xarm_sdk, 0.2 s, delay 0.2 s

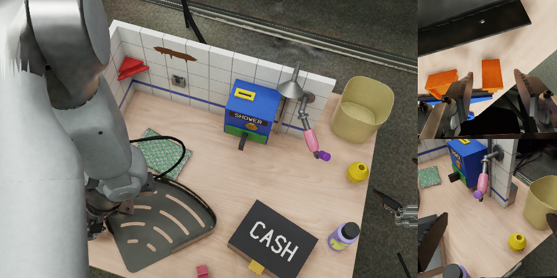R 454 -143 252, 50 71 -50, 82 -57 0, 100. L 217 424 35, -26 41 -87, -85 -53 0, 43. Camera 83 78 994, 41 14 -90, 32 -95 0
right.set_servo_cartesian([454.2, -142.5, 251.9, 179.5, -60.2, 55.7])
right.set_gripper_position(850)
left.set_servo_cartesian([216.9, 424.1, 34.7, 179.7, 29.2, -58.0])
left.set_gripper_position(367)

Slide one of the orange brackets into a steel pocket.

right.set_servo_cartesian([454.0, -142.5, 251.7, 179.5, -60.2, 55.6])
left.set_servo_cartesian([212.8, 432.1, 24.7, 179.7, 29.7, -58.3])
left.set_gripper_position(332)
